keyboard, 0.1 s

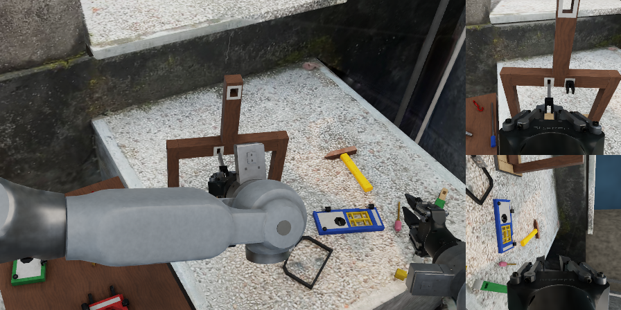R 372 684 603, -6 35 93, -2 -94 35, 25. L 30 670 644, -16 57 81, 98 -1 20, 15. Camera 869, 5 69 72, 100 -7 0

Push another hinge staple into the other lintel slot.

L> a1 r1 x15
